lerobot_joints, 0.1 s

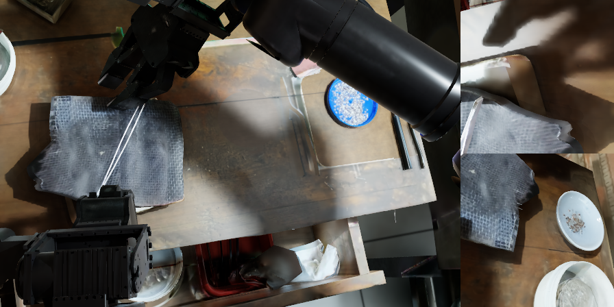R joints -42 -8 62 -65 -8 34 70, 397 95 54, -36 61 -71, 93 14 -34, 29. L joints 34 21 -25 -135 106 -26 69, 244 109 51, 31 -30 -90, 94 -4 33, 29. Camera 178 178 730, 17 -30 -94, -18 -95 27
{"right_j1.pos": -42.1, "right_j2.pos": -8.0, "right_j3.pos": 62.4, "right_j4.pos": -64.7, "right_j5.pos": -7.9, "right_j6.pos": 34.0, "right_j7.pos": 69.5, "right_grip.pos": 27, "left_j1.pos": 33.6, "left_j2.pos": 21.1, "left_j3.pos": -25.4, "left_j4.pos": -134.7, "left_j5.pos": 106.2, "left_j6.pos": -26.0, "left_j7.pos": 69.5, "left_grip.pos": 27}

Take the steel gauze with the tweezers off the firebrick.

{"right_j1.pos": -41.4, "right_j2.pos": -9.0, "right_j3.pos": 62.3, "right_j4.pos": -68.0, "right_j5.pos": -8.0, "right_j6.pos": 36.1, "right_j7.pos": 69.0, "right_grip.pos": 27, "left_j1.pos": 30.6, "left_j2.pos": 21.8, "left_j3.pos": -26.7, "left_j4.pos": -134.4, "left_j5.pos": 106.7, "left_j6.pos": -27.8, "left_j7.pos": 70.5, "left_grip.pos": 26}
